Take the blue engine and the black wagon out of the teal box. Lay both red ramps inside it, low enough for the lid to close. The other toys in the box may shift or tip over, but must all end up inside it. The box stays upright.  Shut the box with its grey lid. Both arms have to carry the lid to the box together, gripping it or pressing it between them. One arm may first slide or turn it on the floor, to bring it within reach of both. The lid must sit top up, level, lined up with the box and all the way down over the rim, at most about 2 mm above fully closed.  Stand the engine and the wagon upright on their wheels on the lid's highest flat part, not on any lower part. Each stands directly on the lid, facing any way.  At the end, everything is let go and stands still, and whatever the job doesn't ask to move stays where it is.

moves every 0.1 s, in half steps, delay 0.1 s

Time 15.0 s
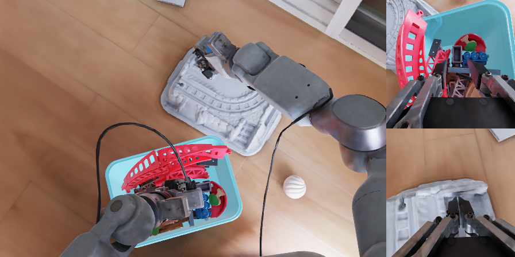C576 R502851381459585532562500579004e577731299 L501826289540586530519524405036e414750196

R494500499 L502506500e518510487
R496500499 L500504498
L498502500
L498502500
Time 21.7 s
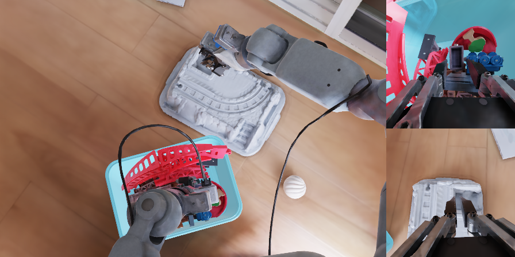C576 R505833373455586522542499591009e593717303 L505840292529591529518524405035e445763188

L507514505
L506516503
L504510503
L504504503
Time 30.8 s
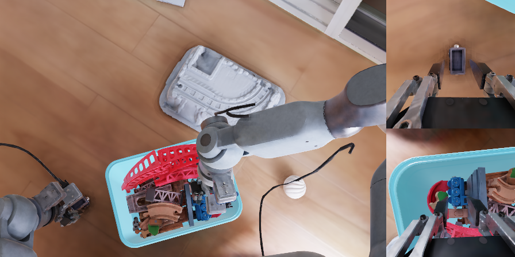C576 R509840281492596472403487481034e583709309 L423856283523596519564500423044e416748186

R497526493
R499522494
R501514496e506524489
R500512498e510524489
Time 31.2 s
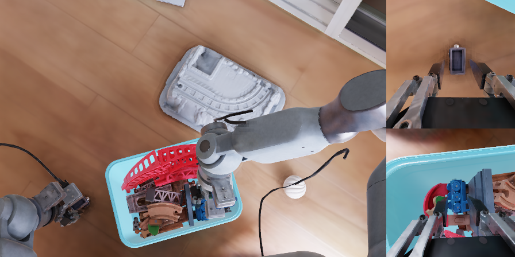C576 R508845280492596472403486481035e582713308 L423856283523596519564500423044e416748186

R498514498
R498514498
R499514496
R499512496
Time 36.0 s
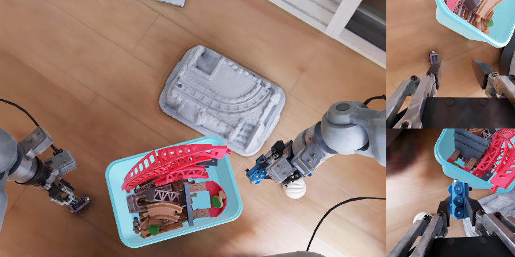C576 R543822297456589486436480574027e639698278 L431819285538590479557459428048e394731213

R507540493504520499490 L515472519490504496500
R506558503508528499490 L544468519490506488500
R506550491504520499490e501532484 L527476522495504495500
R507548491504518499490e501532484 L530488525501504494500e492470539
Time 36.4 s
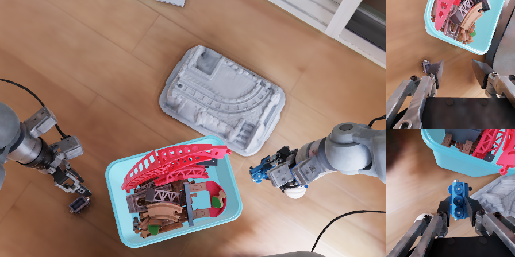C576 R545832298456590498449477583027e640702274 L438812289544585471550450429048e389722226

R503550505508524499490 L546492528506506489500e501486535
R507554497507522497490 L550492530506508487500
R503550496506520499490 L554498531508508485500
R504548501506520499490 L559502534513506484500
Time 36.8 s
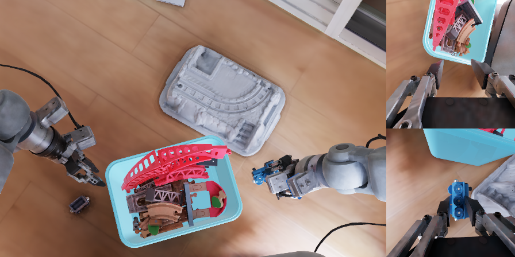C576 R547842298458590510462473589027e639709272 L447810295550582471542449425048e389720232

R507550497507520497490 L561504536515506482500e507502521
R502532498504512499490 L541504521510504487500e501488520
R499524494500506500490 L535504522509504491500
R497524504502506500490 L550504530512506488500
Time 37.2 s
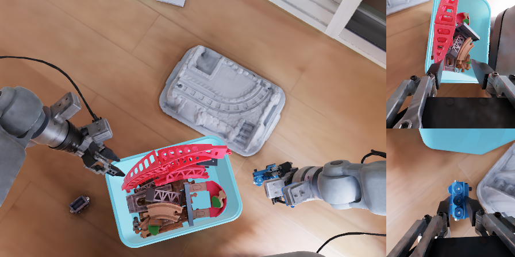C576 R548850298461590517472470591027e637714271 L459810301557578477534451419048e391722236

R498528500 L565504535513508484500
R500520498500504500490 L543504523508504489500e511504522
R498516500e495516493 L541506521505504493500e511498530
R494518499 L549508526507510495500
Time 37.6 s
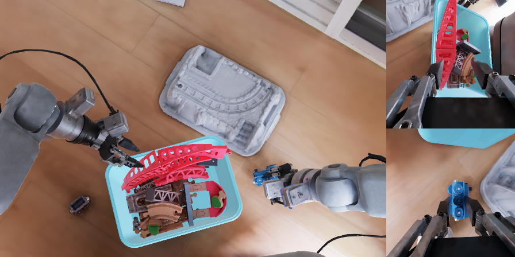C576 R549854298462590519474469592027e636717271 L469811306564574480526455415048e395725241

R496520499 L562506530507512493500
R496514501 L541504523505506497500
R496506501 L530506517502506500500
R494500499 L530508515499508504500e518494541
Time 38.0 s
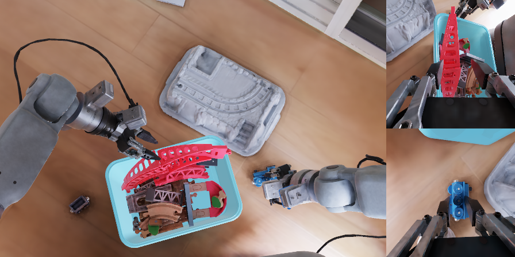C576 R549858298462590519474470592027e634720271 L480811311565573478518457411048e399727248

R494498499 L534504514500508502500e517490543
R494498499 L522504514501506504500
R494498499 L517506511
R494500499 L515504508500504502500
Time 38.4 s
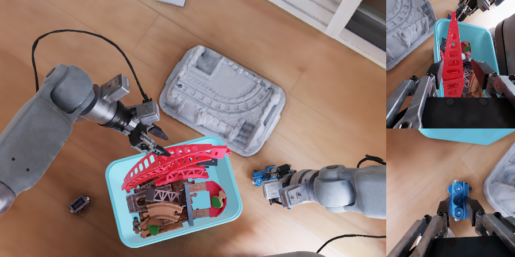C576 R548858299462590519474469592027e634720271 L486812313563574475515458411048e402726255

R496500499 L509504507
L511504508e504484523
L511504506500502502500e504482525
L507504505499506504500
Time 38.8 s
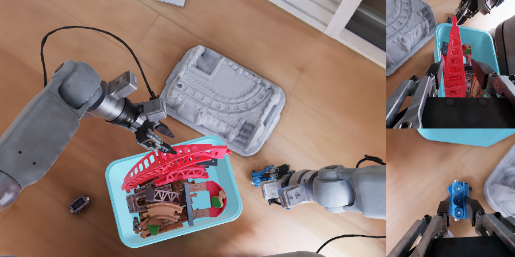C576 R548858298461590519474469592027e634720271 L489812314562574474513457411048e404725258

L507502505
R502500500500500500517 L501502504
R502500500500500500517 L496504501
R502500500500500500514
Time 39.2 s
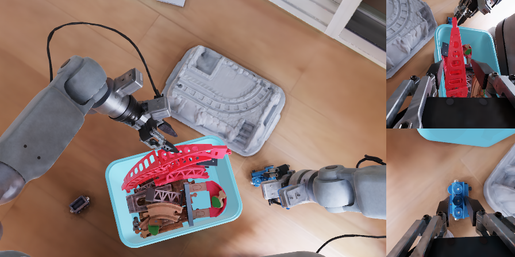C576 R548858298461590519474469592033e634720271 L491813315561574472512457410048e406724261

hold
hold
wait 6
R502486498 L511516494499504508505
R502470498 L521532485497508518505
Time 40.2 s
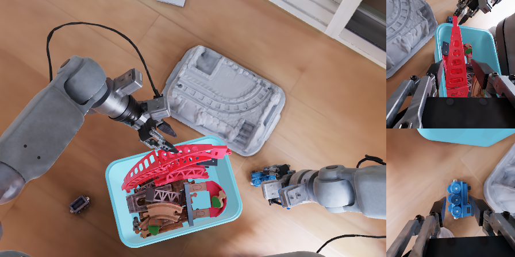C576 R548857298461590519475469592042e635719271 L490814315560575472512457410048e406725261

R500462500 L529536482497510518500
R498460500 L527532484498508514500
R500460498 L520530487499504508500e519496521
R498462498 L516528490e510496514
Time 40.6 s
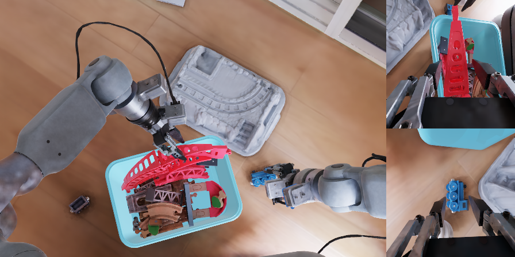C576 R549851298461590519475470592042e638715269 L496820312550581468512457410052e411726266

R496476499 L503518494
R496478499 L507514493
R500476500 L509516493
R500476502 L512518490
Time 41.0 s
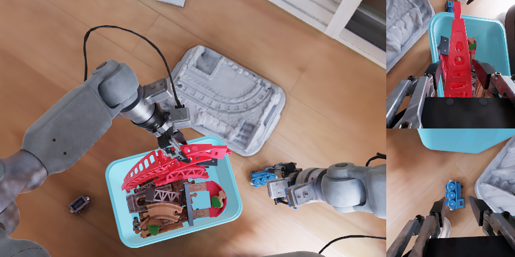C576 R550846298461590519475470592042e640712268 L497824311548581468512458410052e413725268

R498484502 L507512491
R498492502 L505512493e503494507
R498496500 L507512493e503494509
L505512495
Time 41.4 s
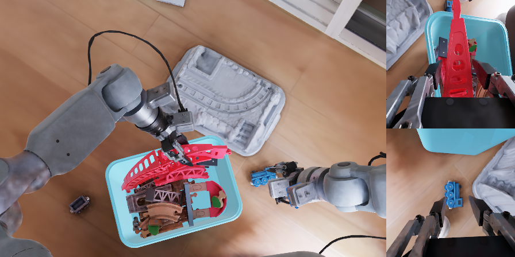C576 R550843298461590519475470592042e641710268 L499827309549581467512457410052e414726268

L509512495
L507510495
L505508493
L501504496
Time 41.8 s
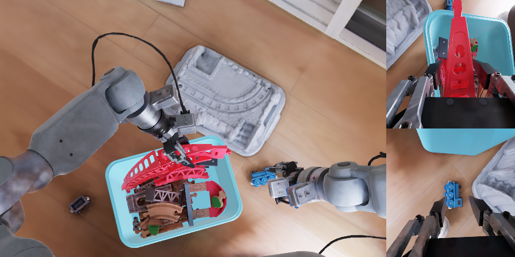C576 R550843298461590519474469592042e641710268 L500828309548581468512457410052e415726269

L500502498500500500463
L500502498500500500463
L500502498500500500472
L500502498498500500479
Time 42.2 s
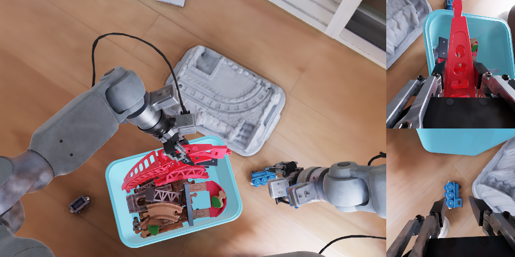C576 R550843298461590519474469592042e641710268 L500828309548581468512457410036e415726269

L500502498498500500479
L500502498500500500479
hold
hold
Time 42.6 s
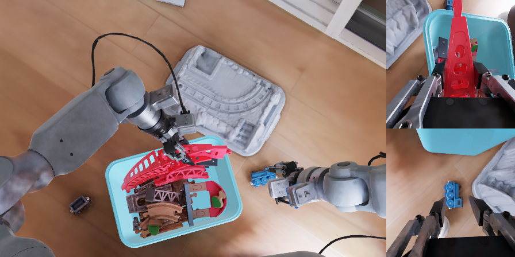C576 R550843298461590519474469592042e641710268 L500828309549581467511457410036e415726269

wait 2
L508490501
L514480502
L520470503
L523462506
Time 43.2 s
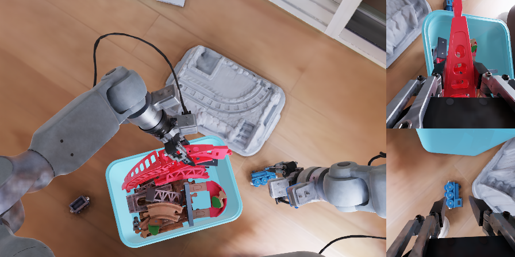C576 R550843298461590519474469592042e641710268 L501827308548581467512457411036e415726269

L526456504502498498490
L524454500502494498490
L521462495506486499490
L517474493510478500490e459490465
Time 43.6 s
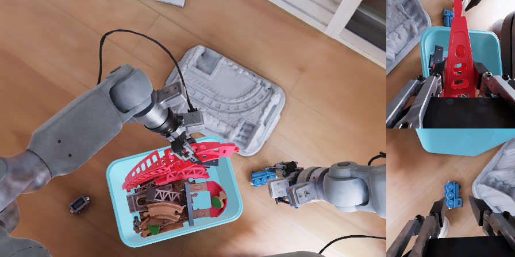C576 R550843298461590519474469592042e641710268 L505820309549582471516458411037e412725267

L515482482511474498490e453496452
L511486480510472500490
L516488478511468498490
L514490478512468498490
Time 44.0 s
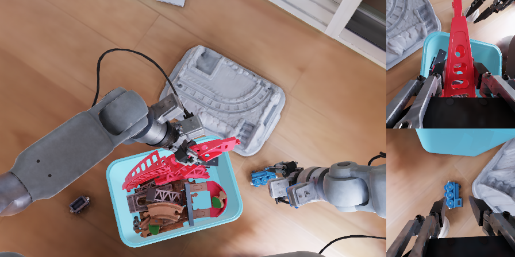C576 R550843298461590519474469592042e641710268 L506818308553584489536466413037e403724258

L512494474512468500490e468500448
L516490476510468500490e477506452
L516492476510468502490
L516494478510466502490
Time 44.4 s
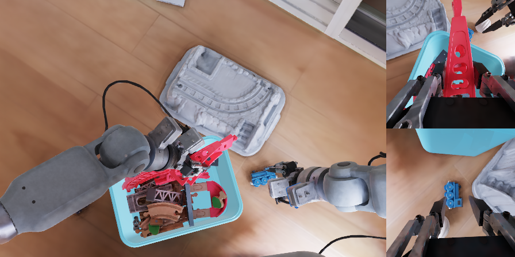C576 R550843298461590519474469592042e641710268 L507818305552585511558474423037e398724248

L518494478508468501490e499518469
L517496480506468503490e504514486
L513500482505466507490
L518502476503466507490
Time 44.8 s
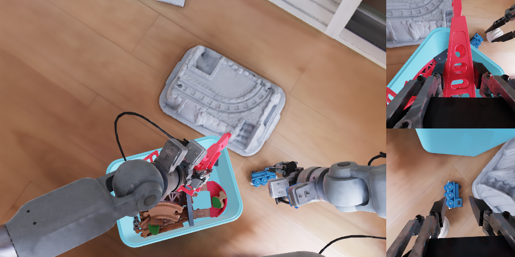C576 R550843298461590519474469592042e641710268 L508819303542586529578482440037e398729242

L520502477501468506490e531538499
L519504483501466508490e537538508
L517508482500466510490
L518510478498466510490
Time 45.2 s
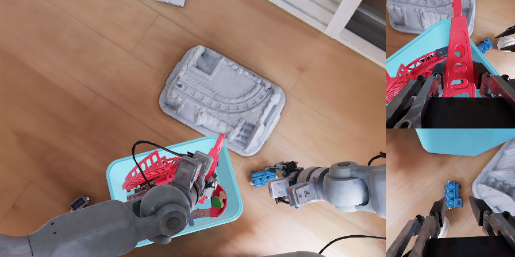C576 R550843298461590519474469592042e641710268 L509820300526588540592490462037e405738240

L515512480496466510490
L516512486496466510490
L512520488498468510490
L510524487499470508490
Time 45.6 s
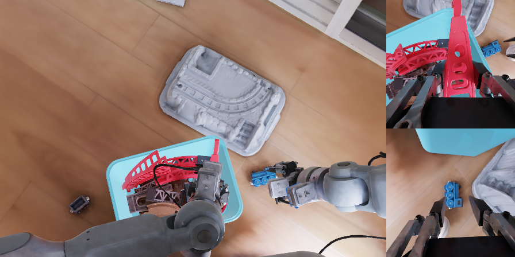C576 R550843298461590519474469592042e641710268 L511823296508590543599497486037e417749239

L503542492499480506490
L502548500500492502490
L498548502
L500526502e509510481
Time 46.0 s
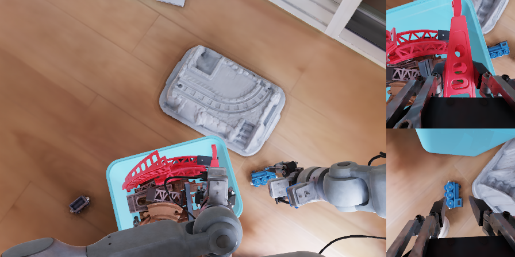C576 R550843298461590519474469592042e641710268 L512830294500590543600500498037e425755237

L500520502e509510481
L501522504
L499524506
L501518504
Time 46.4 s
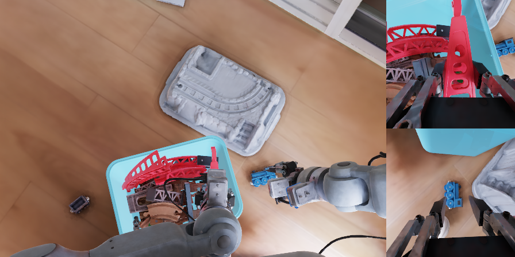C576 R550843298461590519474469592042e641710268 L512835294500591542600501498037e426756235

L502510502
L502510502
L501512504
L501516504e508508487
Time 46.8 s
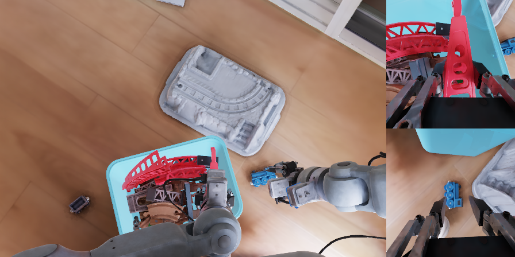C576 R550843298461590519474469592042e641710268 L512838294500591542600501498037e426757234

L503514505e508508485
L502510502
L502504502
hold
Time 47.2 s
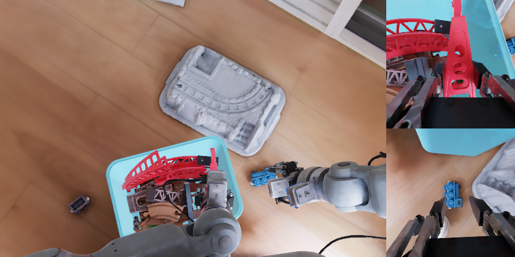C576 R550843298461590519474469592042e641710268 L512840294500590543600501498037e427758233

L502500502500498500514
L502500502500498500511
L502500502500500498509
hold
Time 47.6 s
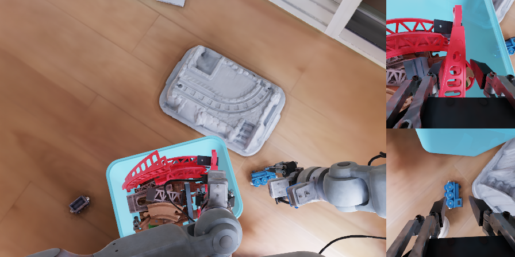C576 R550843298461590519474469592042e641710268 L513840294500591543600501498046e428758233

L495500503
hold
hold
hold
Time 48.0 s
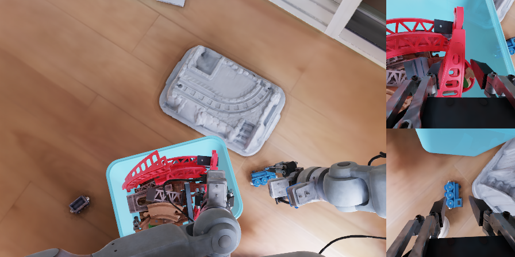C576 R550843298461590519474469592042e641710268 L512840294500590543600500498046e427758232

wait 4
L501464494
L500428486
L504416490503506496500
L497426493503510492500e469488479
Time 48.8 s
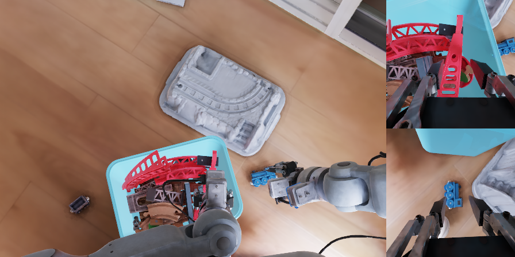C576 R550843298461590519474469592042e641710268 L511832293500591542600501498046e425756232

L481444503504514488500e444472473
L479458505504520485500
L468470511507526483506
L465474517507528479506
